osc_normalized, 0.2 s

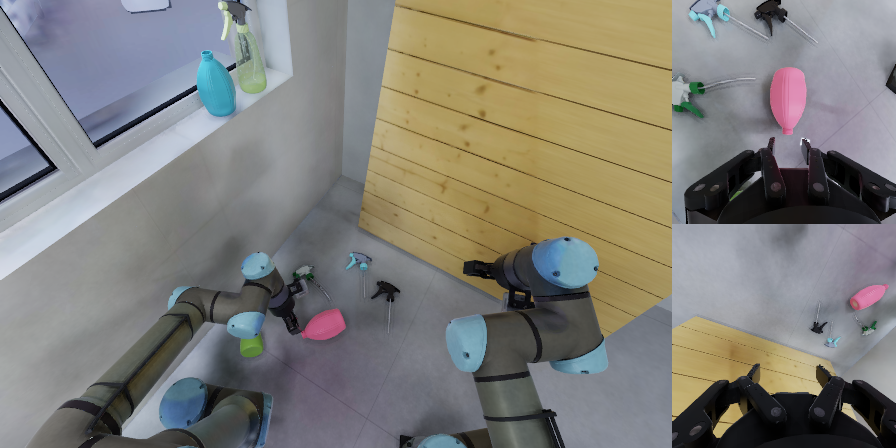R 374 -359 420, 46 1 -89, 0 100 1, 88. L 282 121 109, -3 -25 -97, -81 -56 17, 46. Camera -95 -70 1099, 62 11 -77, 19 -98 1

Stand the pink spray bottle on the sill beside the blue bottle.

[0.000, 0.000, 0.000, 0.000, 0.000, 0.000, -1.00, 0.000, -0.014, -0.043, 0.000, 0.000, 0.000, -0.05]
